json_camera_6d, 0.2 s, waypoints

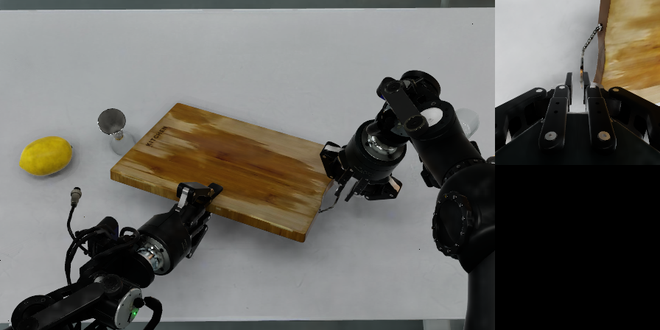R 157 41 1121, -18 45 88, -86 -51 8, 15. L -53 48 1098, 50 -46 74, 10 -81 -57, 20. Camera 1209, 0 -31 -95
{"right": {"position": [0.157, 0.041, 1.121], "rotation": [-0.480, 0.736, -0.476, -0.858, -0.508, 0.080], "gripper": 0.015}, "left": {"position": [-0.053, 0.048, 1.098], "rotation": [-0.861, -0.359, 0.359, 0.100, -0.814, -0.573], "gripper": 0.020}}

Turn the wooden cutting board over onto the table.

{"right": {"position": [0.155, 0.039, 1.115], "rotation": [-0.474, 0.736, -0.484, -0.858, -0.510, 0.064], "gripper": 0.016}, "left": {"position": [-0.054, 0.046, 1.097], "rotation": [-0.861, -0.362, 0.358, 0.100, -0.810, -0.579], "gripper": 0.000}}
